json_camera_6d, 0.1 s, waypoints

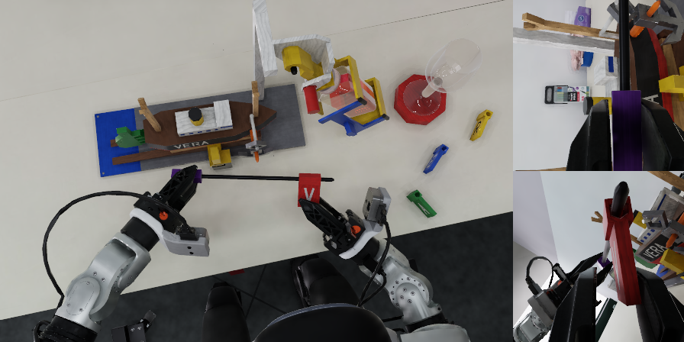R 74 45 709, -76 -63 -17, 6 -33 94, 19. L -96 7 705, 57 -70 43, 3 54 84, 15. Camera 844, 0 -19 -98
{"right": {"position": [0.074, 0.045, 0.709], "rotation": [0.646, -0.707, -0.287, 0.063, -0.326, 0.943], "gripper": 0.019}, "left": {"position": [-0.096, 0.007, 0.705], "rotation": [0.824, 0.463, -0.327, 0.031, 0.539, 0.842], "gripper": 0.015}}

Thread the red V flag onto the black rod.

{"right": {"position": [0.074, 0.046, 0.708], "rotation": [0.658, -0.696, -0.286, 0.065, -0.327, 0.943], "gripper": 0.020}, "left": {"position": [-0.096, 0.007, 0.706], "rotation": [0.822, 0.466, -0.327, 0.030, 0.539, 0.842], "gripper": 0.000}}
